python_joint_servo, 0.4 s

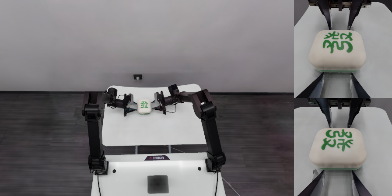R joints 22 138 83 -5 -55 -57, 402 3 39, -4 87 -50, 100 4 -1, 45. L joints -3 133 75 -21 59 79, 396 130 38, 2 -87 -49, -100 -4 2, 45. Camera -105 47 1052, 49 0 -87, -2 -100 -1
right.servo_j([0.379, 2.415, 1.441, -0.088, -0.951, -0.987])
right.gripper.move(0.045)
left.servo_j([-0.054, 2.323, 1.307, -0.363, 1.037, 1.383])
left.gripper.move(0.045)

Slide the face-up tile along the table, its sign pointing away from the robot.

right.servo_j([0.384, 2.413, 1.399, -0.042, -0.934, -0.970])
right.gripper.move(0.044)
left.servo_j([-0.110, 2.325, 1.273, -0.249, 1.015, 1.287])
left.gripper.move(0.044)
